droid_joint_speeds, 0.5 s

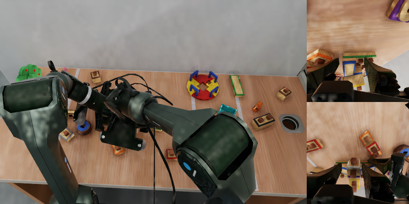R joints 45 95 -57 -17 50 -113, 255 45 71, 26 -6 -96, 19 98 -1, 52. L joints 15 109 -56 -47 56 -39, 323 110 26, 12 -59 -80, 99 0 14, 69. Camera -112 -31 712, 58 3 -81, 6 -100 0

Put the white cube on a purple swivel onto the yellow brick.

[0.02, -0.02, 0.00, 0.00, 0.02, 0.01, 0.47, 0.01, -0.01, -0.01, 0.01, 0.02, 0.00, 0.30]
